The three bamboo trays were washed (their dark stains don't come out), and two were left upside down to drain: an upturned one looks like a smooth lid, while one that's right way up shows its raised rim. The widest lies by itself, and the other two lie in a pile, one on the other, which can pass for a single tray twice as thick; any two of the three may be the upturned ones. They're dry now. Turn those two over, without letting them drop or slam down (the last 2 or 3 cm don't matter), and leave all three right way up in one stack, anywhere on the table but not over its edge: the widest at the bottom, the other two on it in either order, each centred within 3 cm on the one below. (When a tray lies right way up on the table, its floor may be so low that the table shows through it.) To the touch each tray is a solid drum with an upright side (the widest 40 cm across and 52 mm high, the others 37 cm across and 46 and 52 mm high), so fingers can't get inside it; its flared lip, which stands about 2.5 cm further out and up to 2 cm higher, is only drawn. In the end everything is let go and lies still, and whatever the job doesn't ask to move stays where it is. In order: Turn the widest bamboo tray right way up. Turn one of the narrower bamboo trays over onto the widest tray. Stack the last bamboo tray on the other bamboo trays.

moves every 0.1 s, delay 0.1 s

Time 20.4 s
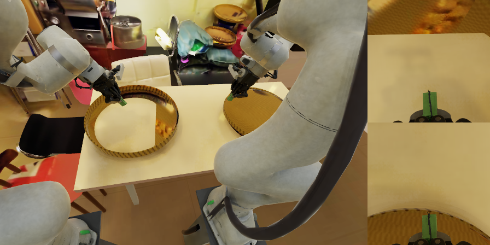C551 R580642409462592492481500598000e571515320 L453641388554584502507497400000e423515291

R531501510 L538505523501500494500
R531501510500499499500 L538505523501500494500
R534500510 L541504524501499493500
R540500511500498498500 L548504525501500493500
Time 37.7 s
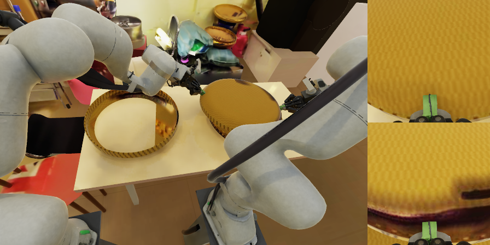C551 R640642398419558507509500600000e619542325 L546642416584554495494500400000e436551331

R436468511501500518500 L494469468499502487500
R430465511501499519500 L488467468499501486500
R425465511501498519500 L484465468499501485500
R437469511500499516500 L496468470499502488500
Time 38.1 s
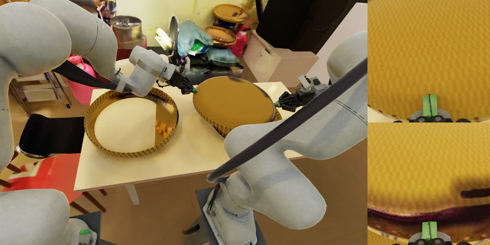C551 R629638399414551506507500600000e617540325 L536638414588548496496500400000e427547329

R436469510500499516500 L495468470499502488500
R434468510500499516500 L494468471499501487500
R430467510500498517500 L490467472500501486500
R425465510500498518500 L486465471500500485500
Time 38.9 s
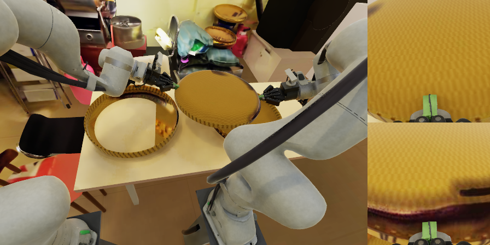C551 R606630401407537502502500600000e611534324 L512630411594534500500499400000e411539322

R431465509499498517500 L494464474501500485500
R427463509499497518500 L491463475501500485500
R425461508498497519500 L489460475502500484500
R425459508498497519500 L489459475502500483500
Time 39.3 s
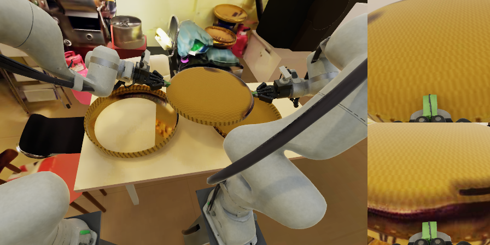C551 R595626402404529500500499600000e609533324 L501626409596526502502498400000e405537318

R428459507498497519500 L493458476503500483500
R433454506498497522500 L499454478503500480500
R438449506498497524500 L504449479503500478500
R450457506485499520500 L516457482490499481500
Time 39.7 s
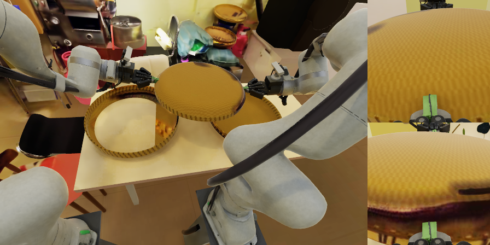C551 R582618403401516498498500600000e607531325 L489619407599513504505498400000e398535313

R460467506472500514500 L526467484477499486500
R468476506455501508500 L533476485459500489500
R472479507443501506500 L536480486446501490500
R472480507434501504500 L536481486436501490500
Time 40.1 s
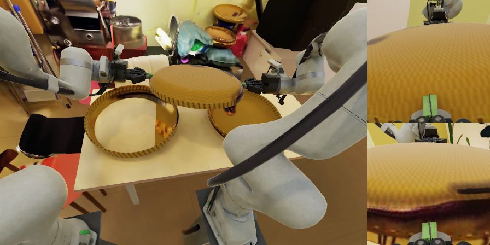C551 R578614403400507497499530595000e607531325 L485614406600504506507470405000e395535311

R471481508429501503500 L536483486430501490500
R471481508426501503500 L536483487428501491500
R472481508425500502500 L536482488426501491500
R472482508425500502500 L537481489426501491500
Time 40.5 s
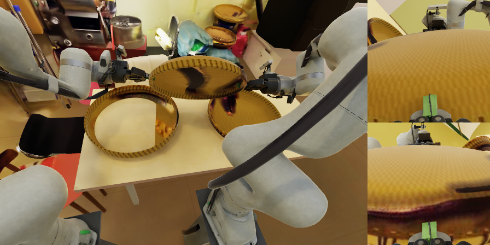C551 R578613403400506498504587550000e605531327 L485614405600503506506413450000e396535311

R472482507425500503500 L537481490425500491500
R472482508424500503500 L537481490427500491500
R472481507447499504500 L536482490447501492500
R472481507447498504500 L536483490447501492500
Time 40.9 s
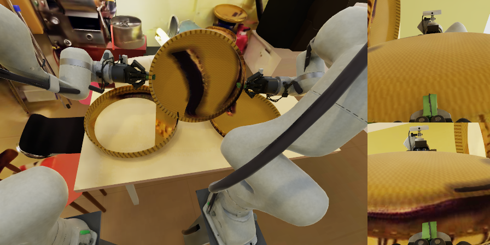C551 R578614403400506499506597475000e604531328 L485613405600503506502403524000e398534312

R471480507443498505500 L536484490443501492500
R471480507434499504500 L536484490435500492500
R472480507432499504500 L536483490433500492500
R472481508433499504500 L536482490434501492500
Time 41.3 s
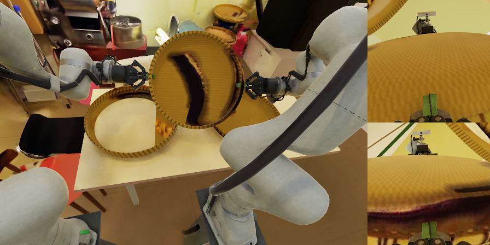C551 R578614403400506498505564423000e602531329 L485613405600503507497436577000e400533312

R472481509442499504500 L537482489443501492500
R472481510451499504500e485498511 L537483489452501492500
R467491510469499499500e479493508 L530492487470500499500
R461500509484498493500 L523502485484500507500
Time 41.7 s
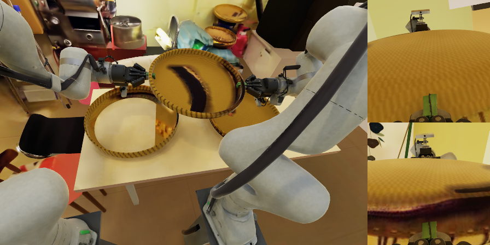C551 R578614402400506498503510400000e600530330 L485613405600504507494491599000e401532311

R448506508494497490500 L510507481493500512500
R438509504497496488500 L500511477497500515500
R433509498498495488500 L494512473498501516500
R429508493499494489500 L490510472499501514500
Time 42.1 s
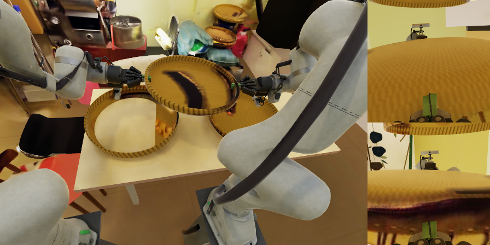C551 R572619405402518497503501400000e595528331 L478618404598516509490500600000e403529309

R428506491499494490500 L489509471499501513500
R428505490499494491500 L489507471499501511500
R427504489499493492500 L488506471498500510500
R426503489499494493500 L488505472498500509500
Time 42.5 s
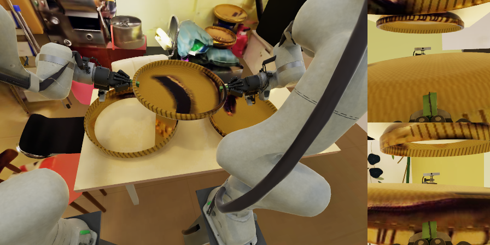C551 R559625405405532495506501400000e586523329 L465624400594531512488500599000e405525303

R426502490498494493500 L488505473498500509500
R426502491498494493500 L487504473499501509500
R426500492499495494500 L487504474499501508500
R426499492499496495500 L487504475498501508500
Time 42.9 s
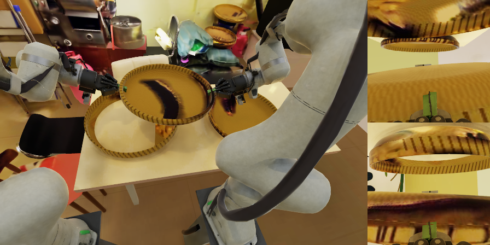C551 R546630403410543491511501401000e579519326 L452629396590542514484500599000e406522299

R426499493499496495500 L487504475498500507500
R425498495499497495500 L487505476498500508500
R425498496499498495500 L487505476498500508500
R424498497499499495500 L486506477498500508500
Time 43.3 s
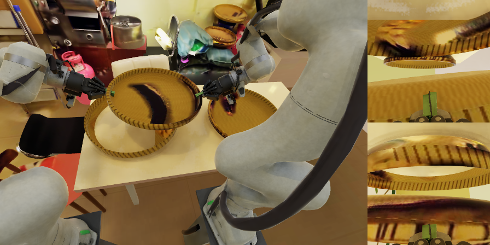C551 R532636401417554486517501401000e573517324 L438633392584552516482499598000e406520295

R424498497500499495500 L486506477497500508500
R424498497500499495500 L486507478497500508500
R425500497500499493500 L487509478497500510500
R426502498501500492500 L488512479496500512500
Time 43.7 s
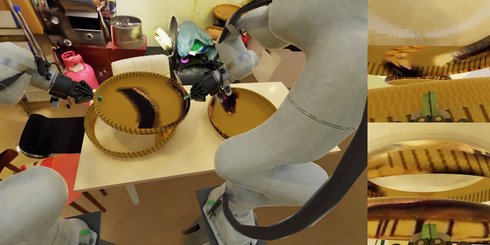C551 R519641400425565485520500402000e567516323 L425638388576562517479499598000e406518293

R430502498501500492500 L491512480496500512500
R440506497501500492500 L501516483496500511500
R449510497500500492500 L510520485496501510500
R459516497499501496500 L521525488497502506500
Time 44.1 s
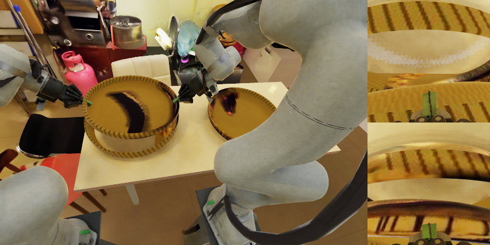C551 R508647400436575487521502402000e562516323 L413645385565574517476498597000e407518292

R466521498 L527529491498503502500
R471521500496500503500 L529527492498503499500
R472520503495500505500 L526526494499503497500
R474516506496500506500 L520521495500504496500
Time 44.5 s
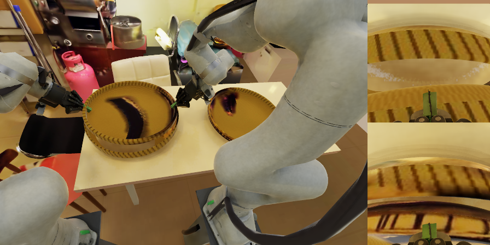C551 R507654398441580489521501402000e560516324 L412653383559579516475499597000e406519293

R477512509497500507500 L515516495500504496500
R481506513497500507500 L509510496501503496500
R485503515498500507500 L505505498501503497500
R488502516498501507500 L502503498502503497500
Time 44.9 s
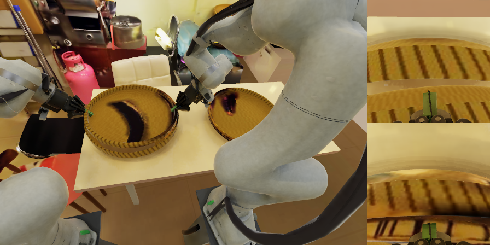C551 R507659397441580487522500402000e560518327 L412658381560579514476501597000e404521296

R491501516498501506500 L499502498502503497500
R494499517498501506500 L497501497502503497500
R497498518498501506500 L494500497502503497500
R499497519498501506500 L493499497502503498500
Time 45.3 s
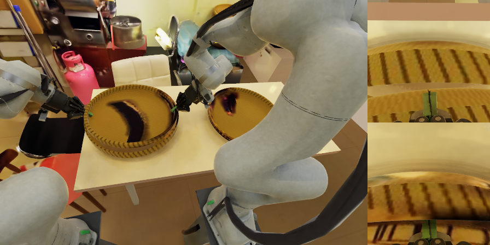C551 R508659397441580487522500402000e561518328 L412658381561578514476501597000e404521296

R498497519498501506500 L494498497502503498500
R496497518498501506500 L497498498502503498500
R493498516498500505500 L500499498502503497500
R492498515498500505500 L501499498502503497500
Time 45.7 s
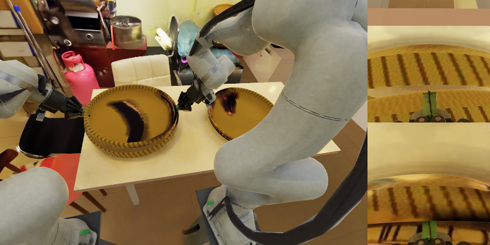C551 R510659398440579487521500402000e561518328 L410658380561578514476501597000e403521296

R491498515498500505500 L501499498501503498500
R491498515498500505500
R493499515498500504500
R495500513499501503500
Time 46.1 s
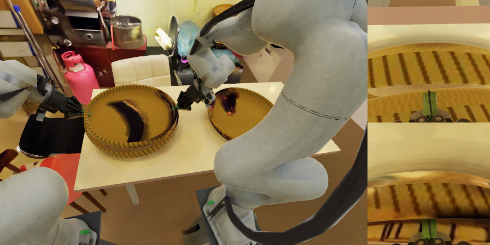C551 R509659399439578486522499402000e562519329 L410658380562577514478500598000e403521296

R497500509
R498499504
R498498500
R498497498
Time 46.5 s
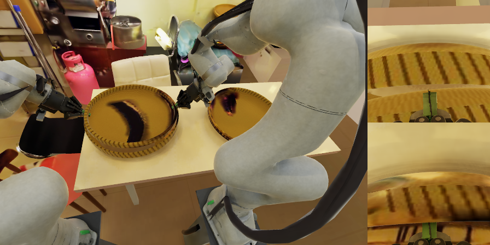C551 R508659402437576486521499402000e563521333 L410658380562577514479500598000e402521296

R499497497
R500497498
R502497498
R502498499
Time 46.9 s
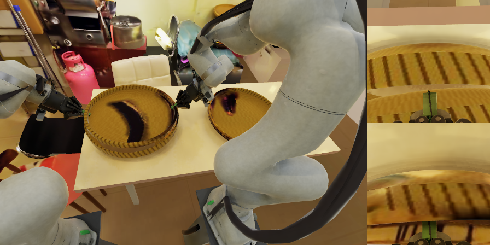C551 R507659402436576485521499402000e563521333 L410658380562577514479500598000e402521296

R502498499
R502498498
R502498498
R501498498
R501498498
R501499497
R501500497
R501500497
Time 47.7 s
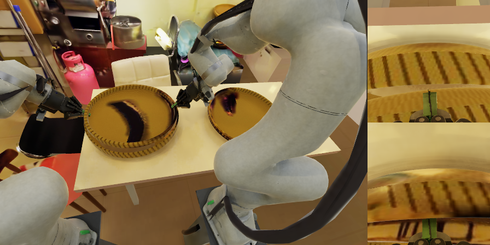C551 R507658402437576486521500402000e563521332 L410658380562577513479500598000e402521296

hold
hold
hold
hold
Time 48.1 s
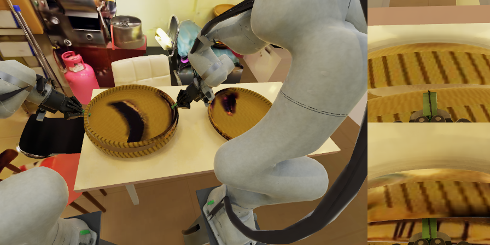C551 R508658401437576486521499402000e563520331 L410658380562577513479500598000e402521296

hold
R506493502 L494493498
R512486504 L487485496
R517465504 L485464496
R520447503 L485445495
R530449502 L504447498
R539458501 L523457501
